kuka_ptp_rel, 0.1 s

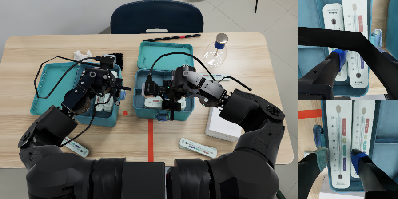R joints 53 34 -72 91 53 31 -72, 279 -53 150, 5 20 -98, 100 -7 4, 30. L joints -36 -33 45 91 -42 27 79, 333 143 151, 30 -2 -95, -16 -99 -3, 32. Camera -6 0 888, 37 0 -93, 0 -100 -1

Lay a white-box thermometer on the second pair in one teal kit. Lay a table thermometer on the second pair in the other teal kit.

R: GRIP(26.1)
L: PTP_REL {A1 -0.18, A2 0.04, A3 0.22, A4 -0.06, A5 0.16, A6 -0.06, A7 0.01}
L: GRIP(26.5)
